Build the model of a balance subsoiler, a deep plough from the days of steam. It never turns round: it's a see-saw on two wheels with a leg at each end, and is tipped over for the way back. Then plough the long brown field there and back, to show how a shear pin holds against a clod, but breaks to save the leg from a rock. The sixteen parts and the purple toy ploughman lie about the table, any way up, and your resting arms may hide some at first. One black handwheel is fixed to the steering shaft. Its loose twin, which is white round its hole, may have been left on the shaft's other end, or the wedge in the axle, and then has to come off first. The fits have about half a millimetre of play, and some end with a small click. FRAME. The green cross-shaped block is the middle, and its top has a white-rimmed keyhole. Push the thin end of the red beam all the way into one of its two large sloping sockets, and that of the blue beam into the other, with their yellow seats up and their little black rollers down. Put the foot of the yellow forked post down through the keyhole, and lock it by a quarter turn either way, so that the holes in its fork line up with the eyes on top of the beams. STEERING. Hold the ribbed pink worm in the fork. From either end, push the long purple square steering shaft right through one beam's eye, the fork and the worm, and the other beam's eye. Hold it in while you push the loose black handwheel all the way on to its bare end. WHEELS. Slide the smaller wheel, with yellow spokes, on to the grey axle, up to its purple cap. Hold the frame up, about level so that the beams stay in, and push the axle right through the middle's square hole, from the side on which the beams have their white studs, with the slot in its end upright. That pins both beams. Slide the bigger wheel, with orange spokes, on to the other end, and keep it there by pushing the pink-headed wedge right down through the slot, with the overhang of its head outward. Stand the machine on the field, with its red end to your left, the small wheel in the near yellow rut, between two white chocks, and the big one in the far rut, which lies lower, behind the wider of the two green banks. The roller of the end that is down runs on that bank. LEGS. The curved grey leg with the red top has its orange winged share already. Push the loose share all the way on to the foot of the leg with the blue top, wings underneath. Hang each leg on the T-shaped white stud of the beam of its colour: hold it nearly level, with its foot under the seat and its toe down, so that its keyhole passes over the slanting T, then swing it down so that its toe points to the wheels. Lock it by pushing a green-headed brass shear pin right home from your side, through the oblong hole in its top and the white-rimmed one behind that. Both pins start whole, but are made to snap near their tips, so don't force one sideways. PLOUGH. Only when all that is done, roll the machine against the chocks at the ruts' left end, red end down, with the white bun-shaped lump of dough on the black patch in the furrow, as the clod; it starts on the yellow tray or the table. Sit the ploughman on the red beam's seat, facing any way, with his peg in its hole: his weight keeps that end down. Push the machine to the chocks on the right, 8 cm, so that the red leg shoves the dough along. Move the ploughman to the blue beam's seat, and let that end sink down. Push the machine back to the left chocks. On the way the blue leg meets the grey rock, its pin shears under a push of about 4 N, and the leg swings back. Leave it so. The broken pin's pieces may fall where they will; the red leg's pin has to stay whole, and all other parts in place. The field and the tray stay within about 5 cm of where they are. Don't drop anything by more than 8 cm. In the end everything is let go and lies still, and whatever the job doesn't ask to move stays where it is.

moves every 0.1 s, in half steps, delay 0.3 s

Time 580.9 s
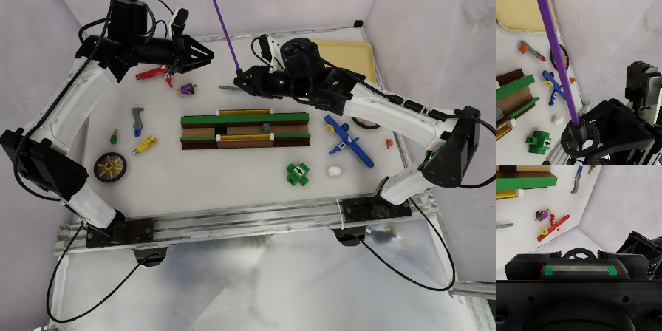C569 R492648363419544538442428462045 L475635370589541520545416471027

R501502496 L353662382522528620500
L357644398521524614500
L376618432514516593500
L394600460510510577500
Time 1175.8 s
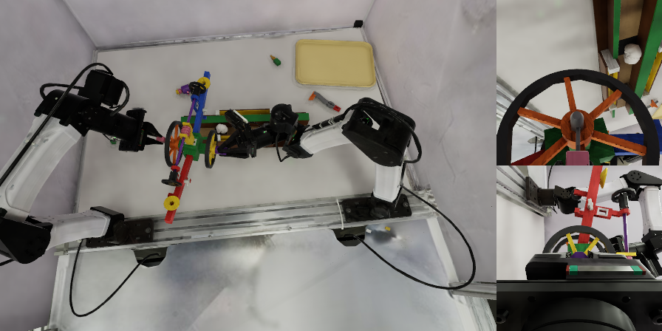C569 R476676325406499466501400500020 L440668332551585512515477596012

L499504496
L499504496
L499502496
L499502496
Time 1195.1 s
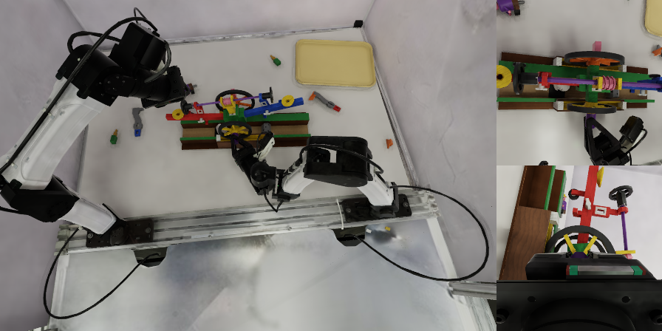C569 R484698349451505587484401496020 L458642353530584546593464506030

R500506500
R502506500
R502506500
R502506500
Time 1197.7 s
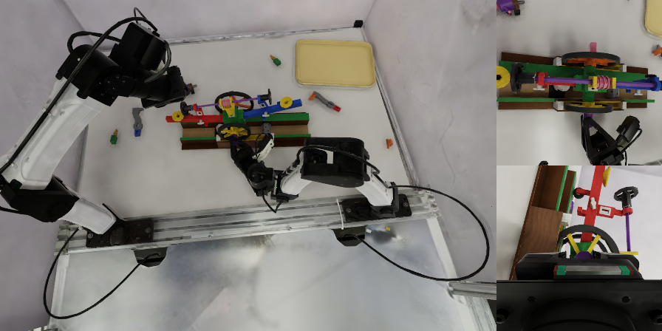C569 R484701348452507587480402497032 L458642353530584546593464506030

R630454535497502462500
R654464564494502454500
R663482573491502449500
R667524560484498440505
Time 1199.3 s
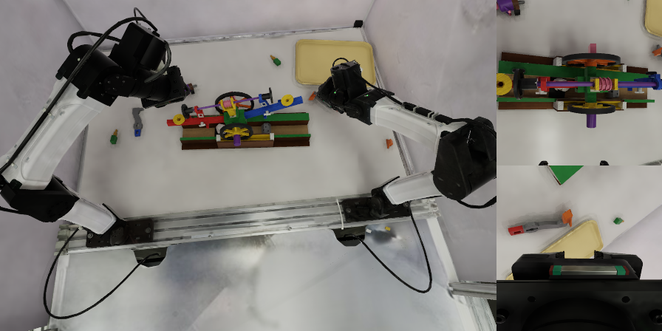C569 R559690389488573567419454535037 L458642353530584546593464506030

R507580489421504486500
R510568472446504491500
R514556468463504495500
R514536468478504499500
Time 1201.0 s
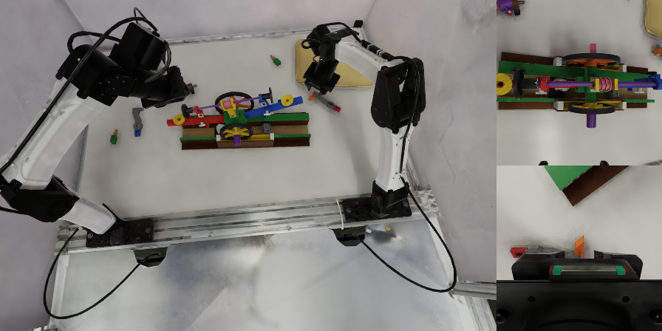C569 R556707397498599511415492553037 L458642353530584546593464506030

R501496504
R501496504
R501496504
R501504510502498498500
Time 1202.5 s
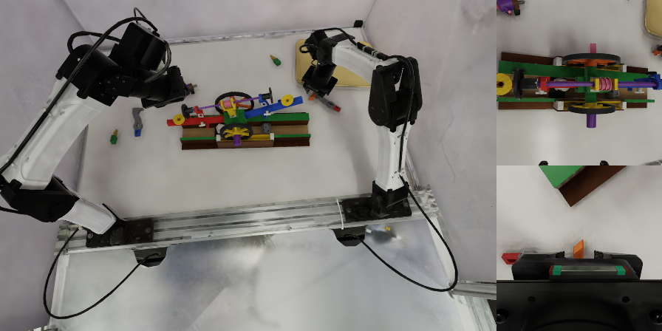C569 R556713398498599511416492553037 L458642353530584546593464506030

R505520505
R504518503
R504516503
R504514503
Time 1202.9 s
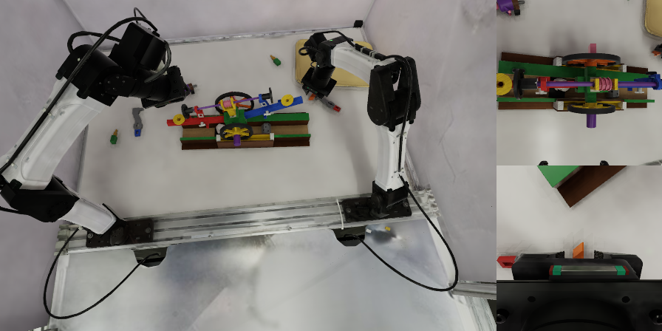C569 R556715398498599511416492553037 L458642353530584546593464506030

R504514501
R504514501
R504514501
R504512501
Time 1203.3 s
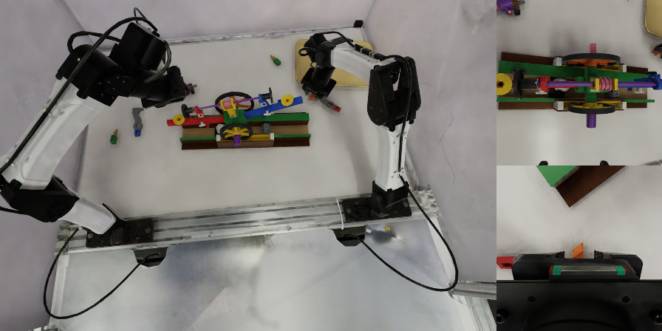C569 R556716398498599511416492553037 L458642353530584546593464506030

R504508501
hold
hold
hold
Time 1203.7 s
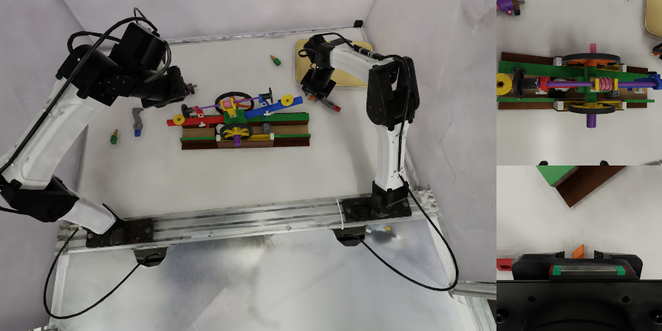C569 R556717398498599510416493554037 L458642353530584546593464506030

hold
hold
hold
R498498500500500500492
R498498500500502502492
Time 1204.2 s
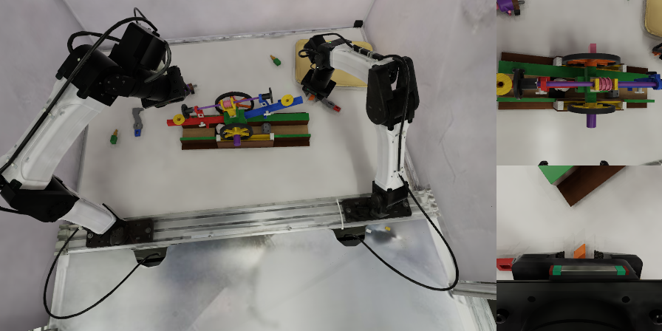C569 R556718398499599510416493554037 L458642353530584546593464506030

R498498500500502502484
R498498500500502502484
R498498500500502502484
R498498500500502502488
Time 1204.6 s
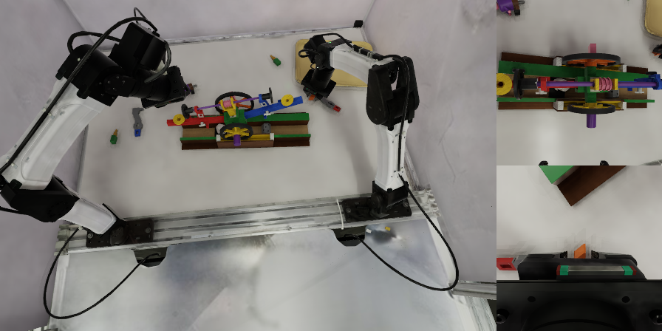C569 R556718398499599510416493553028 L458642353530584546593464506030

R500498500500502500490
R500498500500500500494
R500498500500500500494
R500498500500500500494
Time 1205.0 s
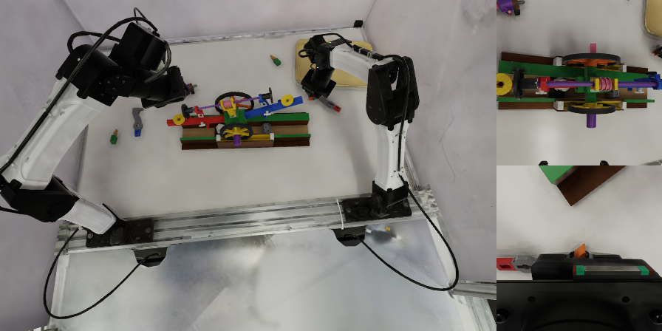C569 R556718398499599510416493553014 L458642353530584546593464506030

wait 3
R493476495500496500490
R488454487500492498490
R494428469500476498490
R506406453500462498490
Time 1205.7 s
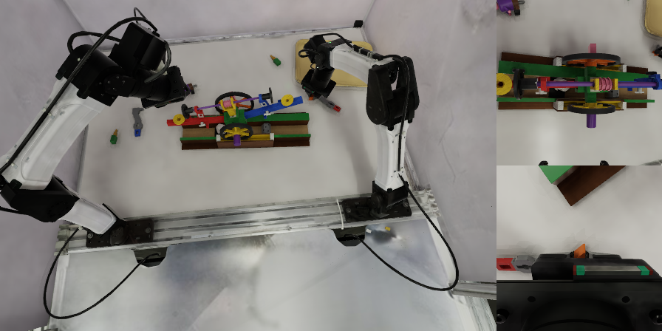C569 R556718398499599510416493553013 L458642353530584546593464506030

R515394417504426497490
R525396384504398497490
R536426348499376496490
R537450338497362494490
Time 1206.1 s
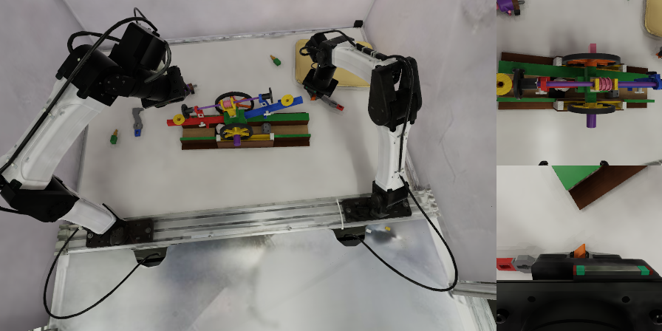C569 R558712395499600509412495547013 L458642353530584546593464506030

R535478328495356495490
R535494326492352497490
R512500333494352499490
R489500346494350503490
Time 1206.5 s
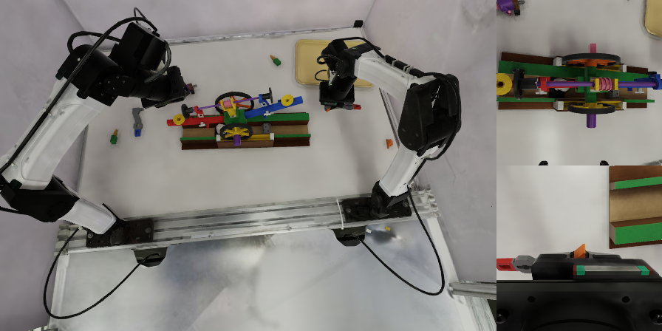C569 R566701374498600507400498499013 L459642353530584546593464506030

R457496356497350504490
R437490359495352505490
R416482368495354505490
R404476374492358503490
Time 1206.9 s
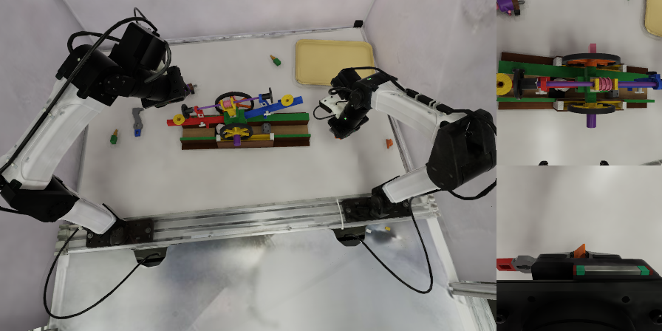C569 R569701347497600502428499431013 L459642353530584546593464506030

R400488388493362505490
R396496405495366507490
R390520434495370509490
R383542453495372509490
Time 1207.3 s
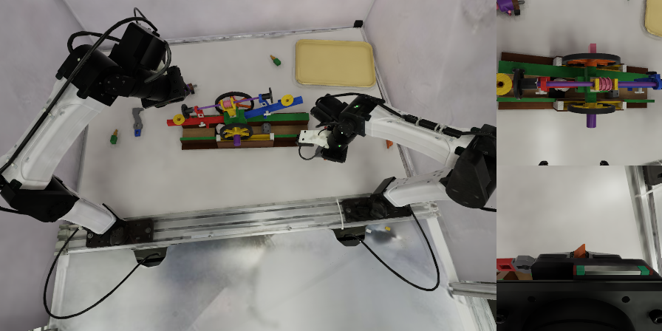C569 R557699331496600498483498401013 L459642353530584546593464506030

R405568472493396507490
R427584484493420507490
R454570490493448509490
R470558490495468511490
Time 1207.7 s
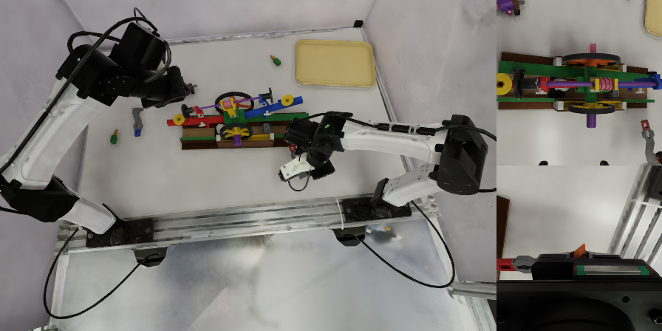C569 R543704321501600493543493410013 L459642353530584546593464506030

R482534486495480509490
R486518484495486509490
R488508483495490507490
R492506483495490505490
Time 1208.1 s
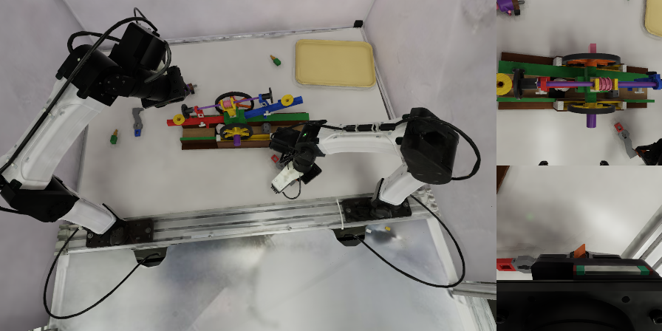C569 R537714322502600492562492422014 L459642353530584546593464506030

R495506480494492501490
R495504480494492501490
R498504482494492501490
R500504488494496501490
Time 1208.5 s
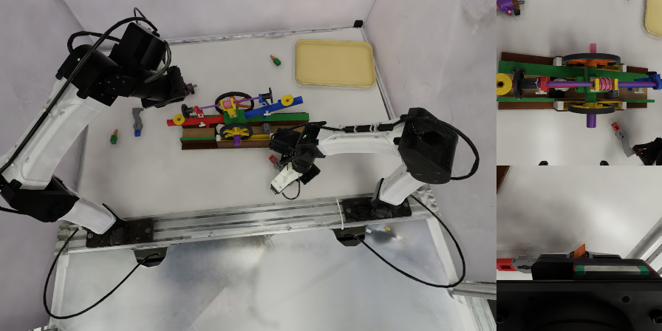C569 R536715322500600492564495424014 L459642353530584546593464506030

R501504494
R502502498
hold
hold
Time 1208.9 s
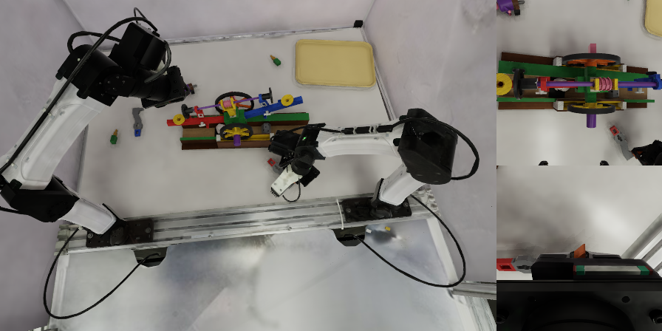C569 R535716320499599490567493426014 L459642353530584546593464506030

R503502506502502498490
R504504512504506497490
R504508512504506497490
R502510512504506499490
R502510512504504499490
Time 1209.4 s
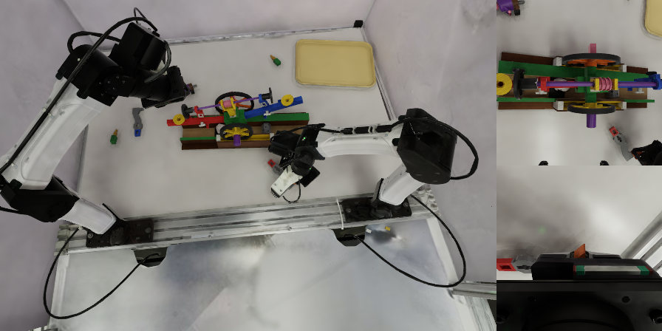C569 R535716319499599489567492426014 L459642353530584546593464506030

R504510512504504499490
R501510506502502500490
R500512502502500500490
R500508502
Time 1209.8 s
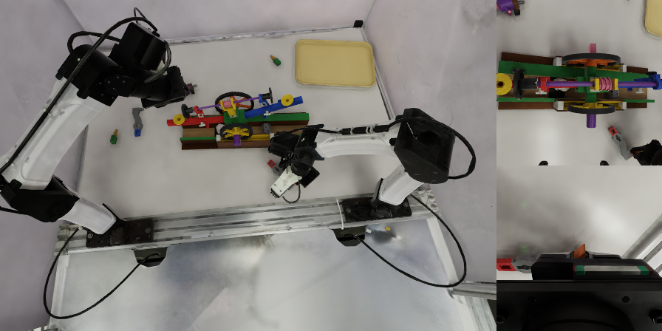C569 R535717319499599489567492426014 L459642353530584546593464506030

R500500500500500500490
R500500500
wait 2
R498500500500500500517 L496502501
R498500500500500500517 L494506499498500498500
R498500500500500500515 L496502499
L502498500500500500500
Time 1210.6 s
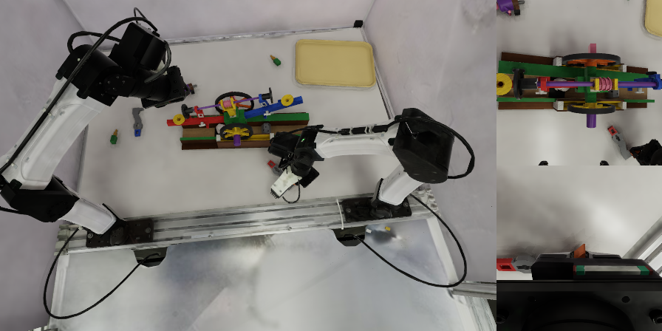C569 R535718319499599489567492426014 L459642353530584546593464506030

R493470511503502504500 L502492502
R489442520503504506500 L500492502
R489406526503506508500 L517512504505516507500
R492374529501508510500 L533534506506532517500
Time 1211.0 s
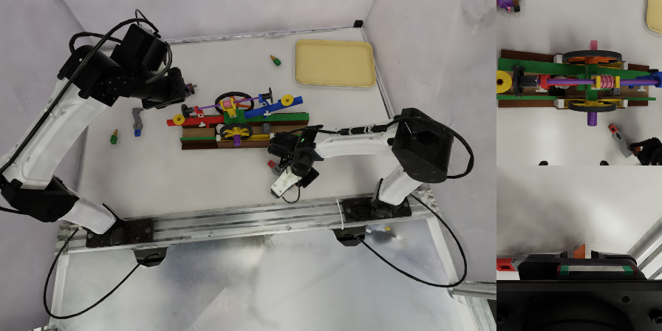C569 R535718319500599489567492426029 L459643352530584544593464506030

R497350541495516511500 L562556508514560530500
R505342550487524510500 L588578506520582542500
R508348576480536515506 L603596504525602549506
R514356593475544522506 L609600504531612550506
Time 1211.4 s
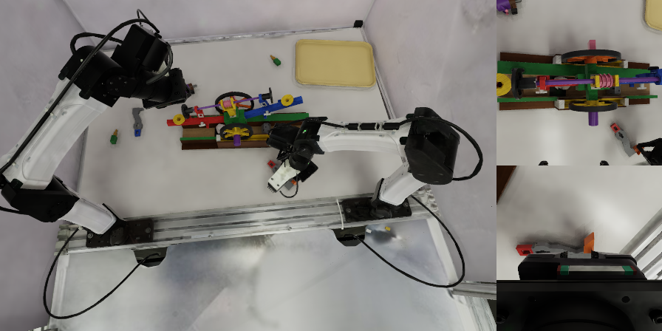C569 R532707323495599490566496425029 L460644352531584544594466499030

R525374608474550530506 L609598498535618550507
R529386613472550534500 L608596492539622547500
R536398618477548541500 L607598482540626545505
R537398626484546549500 L602602476540626543500
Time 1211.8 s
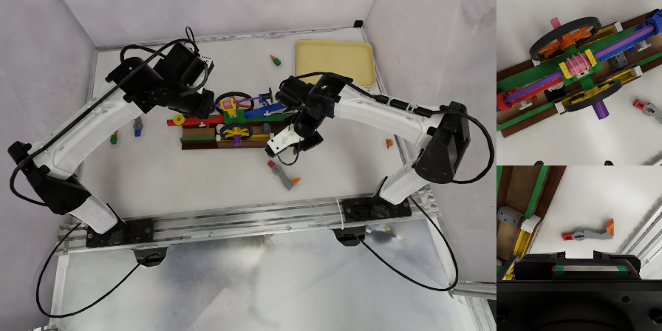C569 R530684338480597488550500414035 L474658351531588536588488455036

R548426615488546548500 L597606471542626543500
R556452599492544545500 L594608465542628541500
R539496565493532537500 L589610456542628539500
R516528546498520529500 L586612452541628537500
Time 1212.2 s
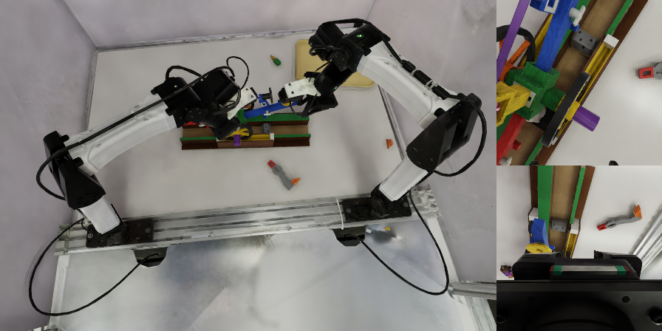C569 R536669360458590490523501403036 L489673346532590530548512413041

R487542520498508518500 L580612447541626535500
R471536512503502510500 L573614446541624533500
R471512512505500509500 L565596457536604525500
R473504506504496512500 L559576470532586516500
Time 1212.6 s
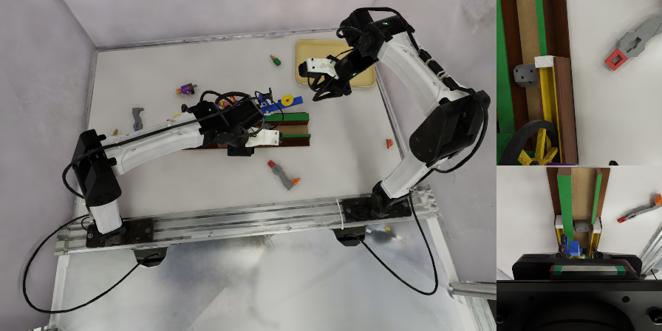C569 R544671370445583494506497400036 L501689338532591524487530405041

R480498503501498510500 L543556492523556509500
R488500500499500508500 L531548504515534504500
R492498499 L517538506508518503500
R492498497 L510530503504510503500
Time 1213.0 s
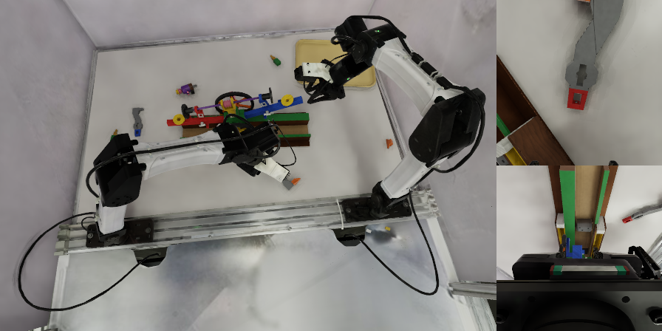C569 R541674371442581495508500400036 L511702331533592521441538428041

R494498497 L504522501504506503500
R494498497 L500518500
R494498497 L498520500
R496496499 L498520498
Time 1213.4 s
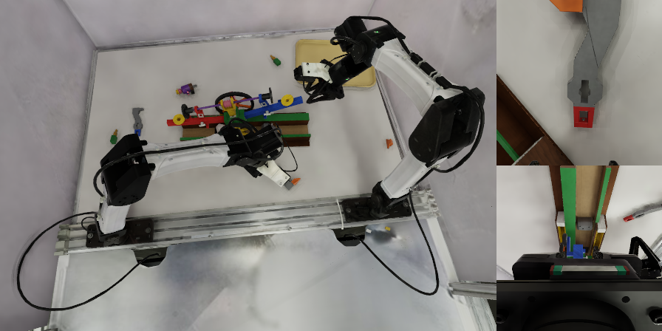C569 R541675372441581495508500400036 L514705331536591522435541436041

R496496499 L498520498
L497518496
L497510496
hold
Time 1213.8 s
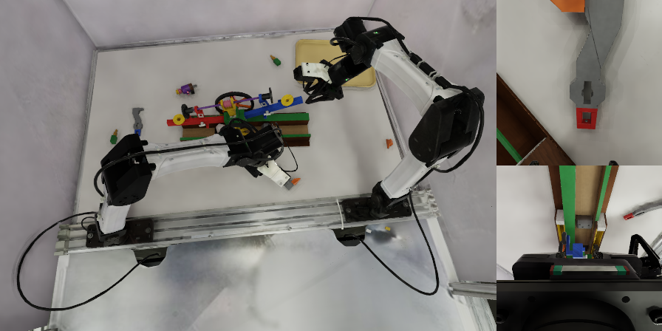C569 R540675371440580495508500400036 L514706332536591523434542437041

L502496498
L502496500
L500496502
R500502502 L506496503497498496492
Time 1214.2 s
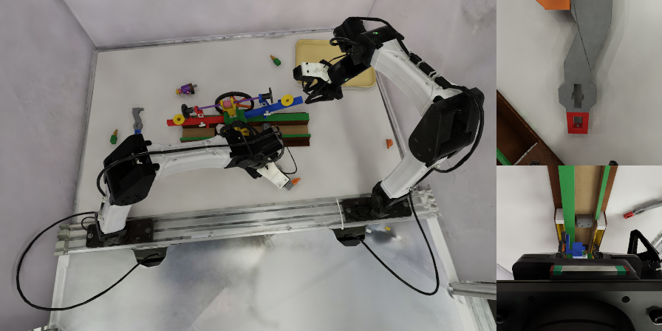C569 R540675371440580495507499400036 L513708331534591522433540438041

R498506502500502498500 L511496507497496494492
R496510503 L517494510497494492493
R496514503499502496500 L520494513497494490500
R497514504 L522494513495494491500
R497514506 L522492515497494490500
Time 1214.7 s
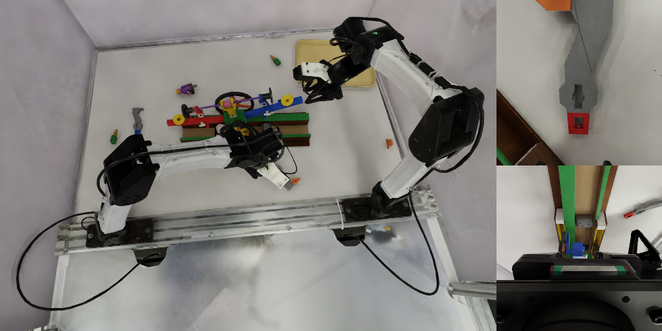C569 R539675371439579495507499400036 L514708331534591523433541438033

R495520507 L522494515497496490500
R495524505 L520496515499498492500
R493526505 L520500517499498492500
R495522507 L518496516499498492500
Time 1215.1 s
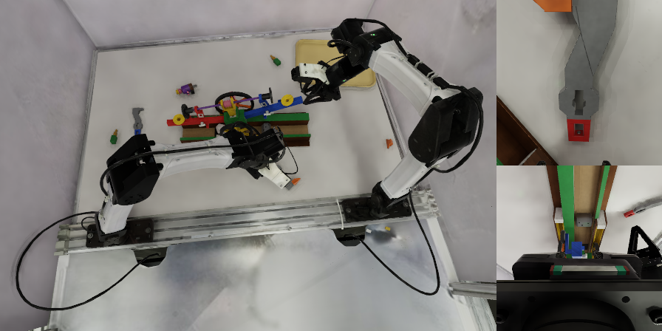C569 R538675371439579495507499400036 L515710332534591522433540438033

R495522509501504496500 L520496515499498492500
R495524511501504494500 L520496517499498492500
R495526509501504494500 L520498517499498492500
R495522511501502494500 L520498517499498492500
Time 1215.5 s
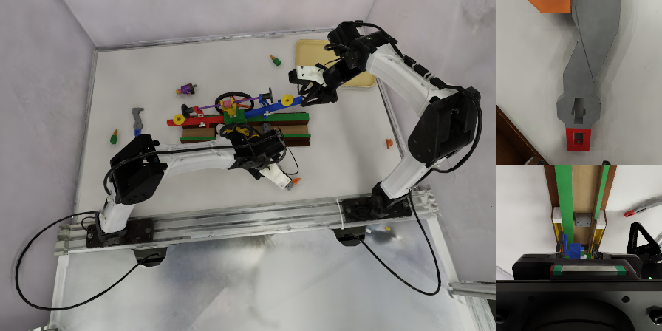C569 R537677370439579494507499400036 L515712332534591522433540438033

R497526510501502494500 L520498517499498492500
R499526510501502494500 L521498519499498492500
R497528510501502494500 L521498519499498492500
R499524510501502494500 L519494518499498492500
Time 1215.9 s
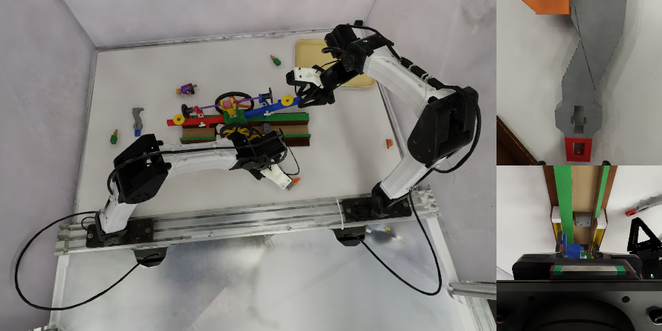C569 R535679370439579494507498400036 L516714332534591522433541438033

R499518510501502494500 L519494518499498492500
R501516508501502496500 L520496515499498492500
R503514508 L520494515499498492500
R503516508 L516498512
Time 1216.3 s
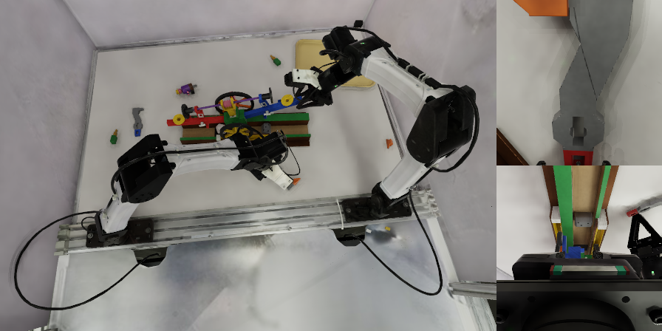C569 R534680370438579494507499400036 L517716333534591522433541438033

R503514508 L511496509499500496500
R503514506 L509498507
R503514506501500496500 L504502503498500500500
R503514504 L500508502
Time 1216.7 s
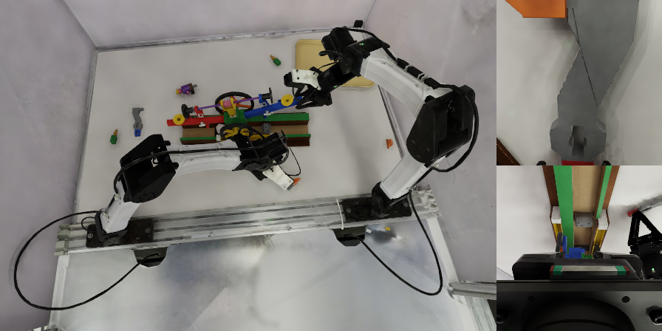C569 R534680371438578495507499400036 L518718333535591523433541438033

R503512506 L498506502
R503512506 L499502504
R503510506 L499500506
R503510506 L499500506
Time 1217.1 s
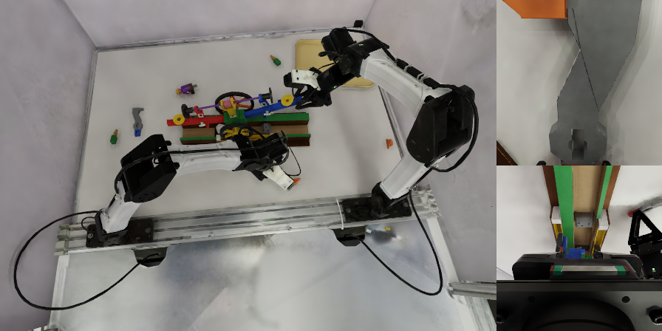C569 R533681370438578495507499400036 L518718333535591522433541438033

R503508506 L499500506
R503506504
hold
hold
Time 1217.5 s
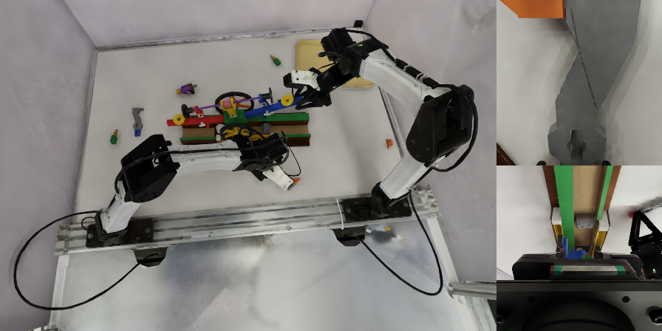C569 R534682371439579495507499400036 L518719333535591522433541438033

hold
hold
hold
hold
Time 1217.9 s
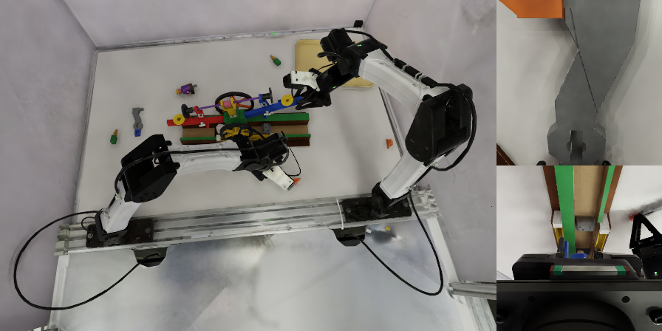C569 R534683371440580495506499400036 L518719333534591522433541438033

R500498500500498500486 L503496506500500500493
R500498500500498500485 L504492512502498498493
R500498500500498500489 L504490514502498498495
R500498500500498500493 L502490512
R500496500500498500494 L503492510
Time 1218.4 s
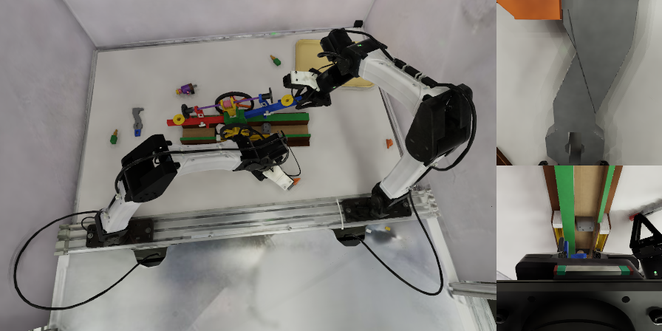C569 R534683371440580495507499400028 L518719333535591522433540437028

R500496500500498500480 L504496501502500500474
R500496500500500500483 L503500496500502500474
R498496500500500502487 L503500496500502500482
R498496500500500502487 L503500496500502500481
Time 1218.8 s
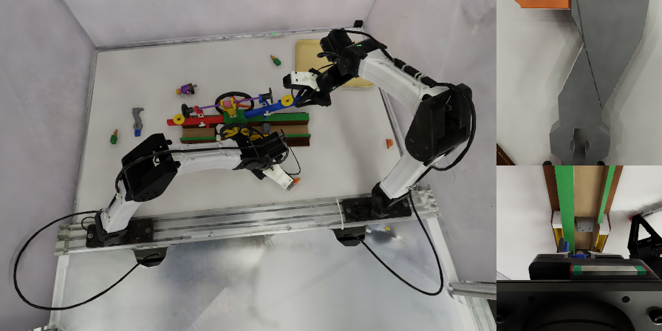C569 R534683371440580495507499400015 L518719334535591522434540437023

R500496500500500502487 L503500496500502500481
L503500496
L503500496
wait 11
R506500503503502510490 L491482493500498502490
R513504504505502520490 L484466488499496504490
R514516502505502526490 L486438498503474494490
R512522500504502530490 L487412508508454481490
R502532502504500530490 L483394520513422460490
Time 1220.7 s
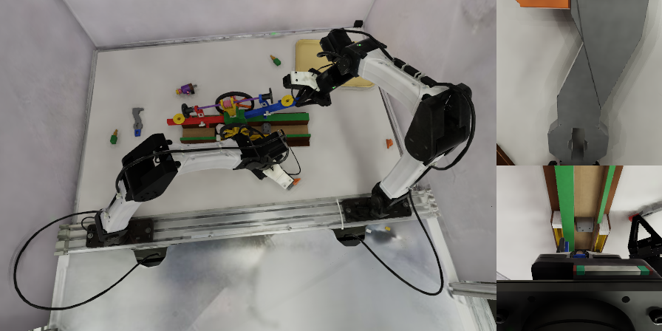C569 R534683371440580495507499400013 L518719334535591522433540437020

R497540504502500530490 L478382531517400443490
R495538505500502528490 L475378540516384425490
R496536503498504529490 L478380547516378411490
R496536503498504529490 L470380546515376399490
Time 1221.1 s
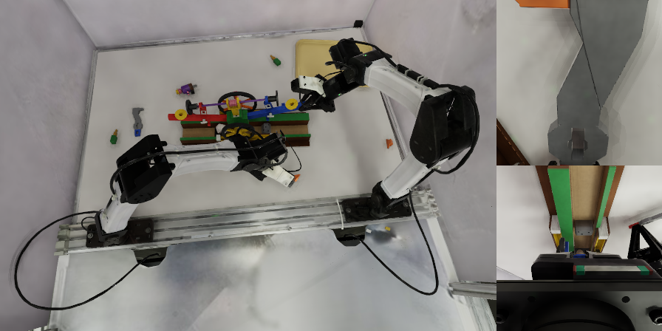C569 R537688370432573495506498400014 L515715333533590528448542426020

R495536505500502528490 L461374544514378391490
R495536505499502526490 L452364537514382381490
R493534505498502527490 L443352530513386373490
R492532503498502527490 L428346520514390367490
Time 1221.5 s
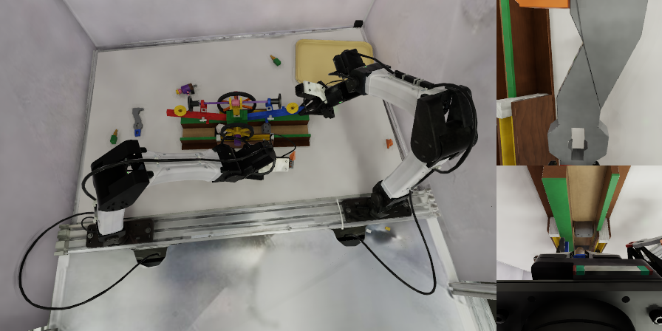C569 R538694370424565496505499400014 L509707336536578551504553415020

R494530503497504525490 L415346513512394363490
R490524499498502518490 L400350503511398359490
R487518496500500512490 L387356499511402355490
R488510498499498508490 L376370494511408353490
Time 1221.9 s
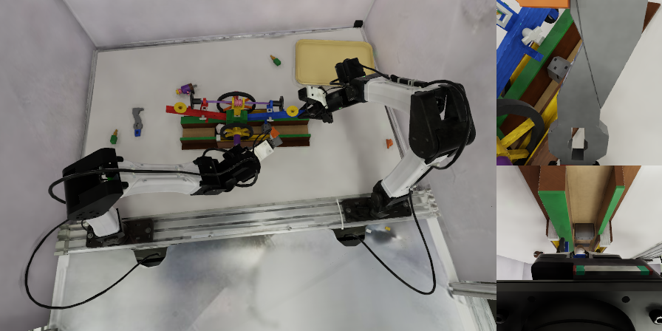C569 R537698370418557496505499400014 L500696338538559571564539434020

R492508499499500506490 L370382493510412351490
R494508499 L374410507512416351490
R494508499 L381436518513418353490
R494508497 L410454536514422349490
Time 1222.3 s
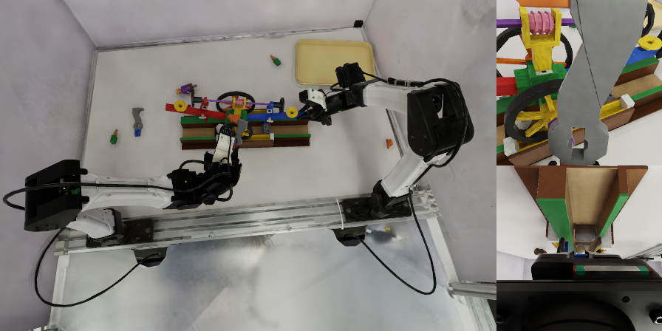C569 R537700370416554497504501400014 L486681335533537587594493467020

R494508497 L435460545516428345490
R494506497 L460486564520434346490
R496504499 L464518577521438352490
L466530577521450374490
